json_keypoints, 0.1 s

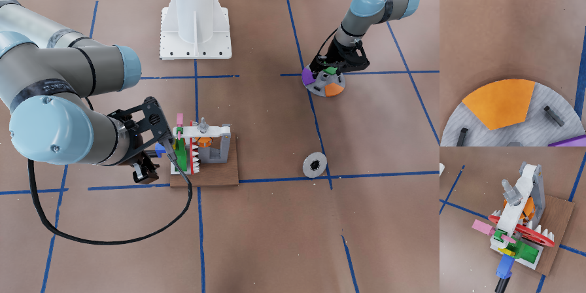R 593 -120 238, -35 18 -92, 89 36 -27, 86. L 231 458 18, 0 0 -100, 12 -99 0, 88. Camera 863 -5 804, -43 7 -90, 7 100 4
{"right": {"points": [634.2, -141.1, 348.2, 545.2, -139.3, 251.7, 640.0, -100.6, 223.5]}, "left": {"points": [231.5, 457.6, 138.4, 237.6, 404.2, 18.3, 224.5, 511.0, 18.4]}}

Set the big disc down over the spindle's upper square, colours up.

{"right": {"points": [634.2, -141.1, 348.4, 545.0, -139.4, 252.0, 640.3, -100.4, 223.7]}, "left": {"points": [231.5, 457.8, 138.1, 235.3, 424.3, 18.1, 227.0, 491.0, 18.1]}}
